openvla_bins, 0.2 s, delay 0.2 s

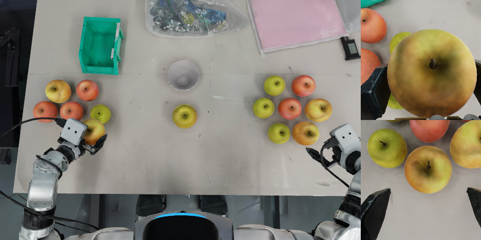R 406 64 755, -28 -33 90, 88 -47 10, 82. L -251 32 747, 34 -48 81, 89 45 -10, 73. Camera 852, -1 -19 -98

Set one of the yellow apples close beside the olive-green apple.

128 128 128 128 128 128 255 172 136 137 129 133 151 186
